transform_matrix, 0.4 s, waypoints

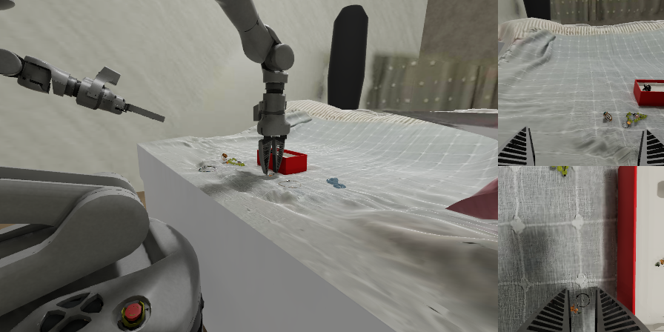R 605 -57 19, 0 4 -100, 100 -7 -1, 30. L 337 273 180, 92 2 -38, 1 -100 -4, 119. Camera 119 -655 221, 54 81 -24, 83 -56 0
right matrix: 0.074 0.997 -0.003 0.605 0.997 -0.074 0.037 -0.057 0.036 -0.006 -0.999 0.019; gripper: 0.030
left matrix: 0.380 0.010 0.925 0.337 -0.029 -0.999 0.023 0.273 0.924 -0.035 -0.380 0.180; gripper: 0.119

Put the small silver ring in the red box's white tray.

right matrix: 0.075 0.997 -0.002 0.605 0.997 -0.075 0.038 -0.056 0.038 -0.005 -0.999 0.015; gripper: 0.023
